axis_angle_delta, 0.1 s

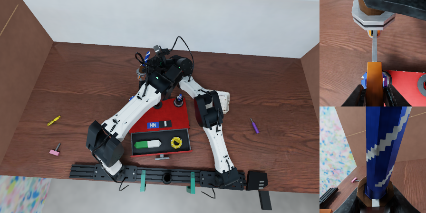R 450 147 252, -28 95 13, 91 31 -28, 28. L 356 135 239, 48 45 -75, 21 -89 -40, 14. Camera -15 52 931, 38 1 -92, 7 -100 1

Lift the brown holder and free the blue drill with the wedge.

right position: 0.2 0.0 -0.1; rotation: 0.26 0.41 -0.88 0.5; gripper: 0.0
left position: -1.4 -0.7 1.5; rotation: -0.52 -0.84 0.18 2.8; gripper: 0.0
